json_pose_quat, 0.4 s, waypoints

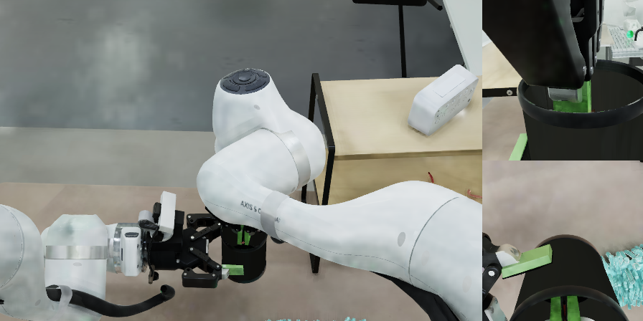R 473 15 211, 0 0 -100, -17 -99 0, 5. L 465 17 181, 4 -100 -2, -100 -4 0, 80. Camera -196 -6 1075, 70 3 -71, 4 -100 0
{"right": {"position": [0.473, 0.015, 0.211], "rotation": [0.002, 0.996, -0.085, 0.002], "gripper": 0.005}, "left": {"position": [0.465, 0.017, 0.181], "rotation": [0.485, 0.516, -0.494, 0.504], "gripper": 0.080}}

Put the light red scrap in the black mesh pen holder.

{"right": {"position": [0.472, 0.015, 0.211], "rotation": [0.003, 0.996, -0.086, 0.002], "gripper": 0.018}, "left": {"position": [0.466, 0.016, 0.181], "gripper": 0.040}}
